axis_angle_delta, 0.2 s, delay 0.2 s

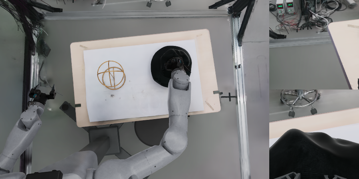R 524 -588 209, 68 -17 -72, -24 -97 1, 14. L 454 205 175, 80 -11 -59, -15 -99 -3, 83. Camera 257 -310 1391, 9 -1 -100, -11 -99 0

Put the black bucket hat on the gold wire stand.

right position: -0.4 4.8 10.8; rotation: -0.04 -0.26 0.96 2.8; gripper: 0.0
